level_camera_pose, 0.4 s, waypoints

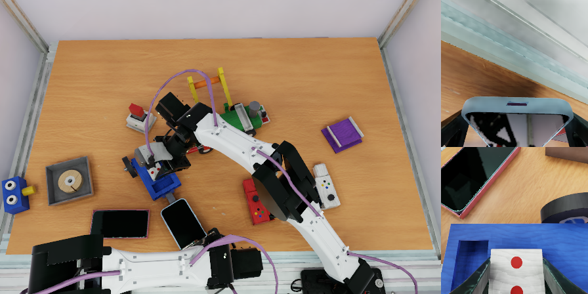R -168 808 280, -62 69 -39, -53 0 85, 36. L -53 822 85, -21 93 32, -84 -1 -54, 75. Camera 863, 1 92 40, 100 -1 0
R458702320438569461447500585036 L487706271479593532416499446075

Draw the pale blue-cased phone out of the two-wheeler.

R458702320438569461447500585025 L487705272479592534415501447064
